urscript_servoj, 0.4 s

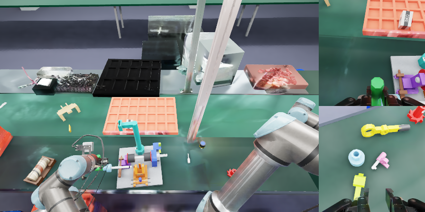R joints 45 -57 83 -95 -91 -20, 499 -630 60, -26 24 -94, 44 89 11, 32. L joints 45 -150 152 -110 -67 -229, 305 338 154, 48 8 -88, 14 -99 -1, 20. Camera -59 10 974, 68 4 -73, 5 -100 0
servoj([0.7809, -0.9975, 1.4501, -1.6632, -1.5914, -0.3489]) # right
rq_move(162) # right
servoj([0.7922, -2.6186, 2.6582, -1.9197, -1.1675, -3.9909]) # left
rq_move(196) # left

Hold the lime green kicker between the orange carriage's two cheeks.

servoj([0.7702, -0.9486, 1.3811, -1.6512, -1.6178, -0.2785]) # right
rq_move(163) # right
servoj([0.7638, -2.6543, 2.6863, -1.9153, -1.1526, -4.0275]) # left
rq_move(255) # left
